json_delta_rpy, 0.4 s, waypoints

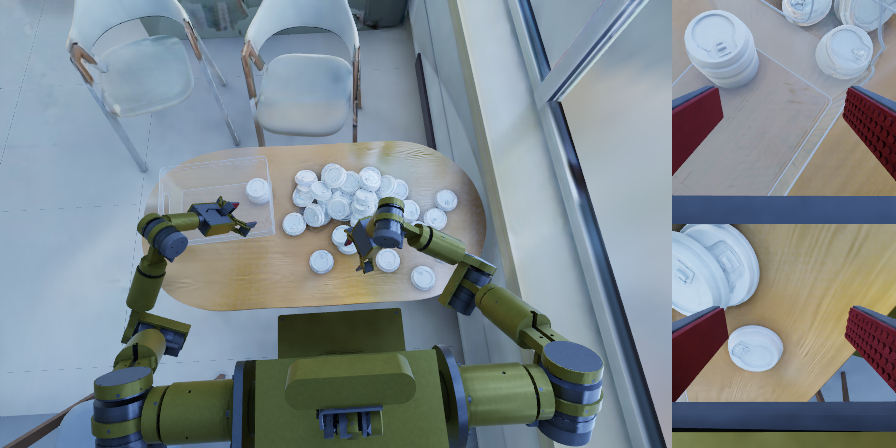R 374 -50 79, -8 23 -97, -94 -34 0, 81. L 522 285 115, 37 -44 -82, -77 -64 0, 81. Camera 80 12 1234, 33 -1 -94, -5 -100 -1

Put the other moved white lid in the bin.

{"right": {"position": {"x": 6.9, "y": -116.1, "z": 13.7}, "rotation": {"roll": 0.1, "pitch": 0.4, "yaw": -0.3}, "grip": 1.00}, "left": {"position": {"x": -73.1, "y": -43.0, "z": -5.5}, "rotation": {"roll": -1.0, "pitch": 5.1, "yaw": -11.7}, "grip": 1.00}}
